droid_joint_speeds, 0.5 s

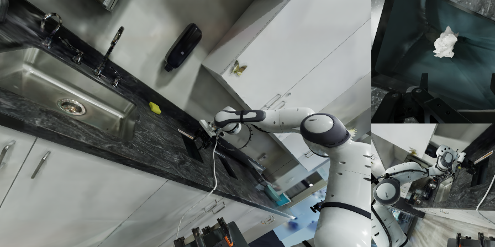R joints -18 36 3 -99 -4 136 69, 646 -177 31, 0 0 -100, 99 11 0, 77. Camera 171 612 362, 63 -73 -28, -43 -62 66

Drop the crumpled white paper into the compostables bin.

[-0.01, -0.52, 0.01, -0.52, 0.03, 0.00, 0.00, 0.00]
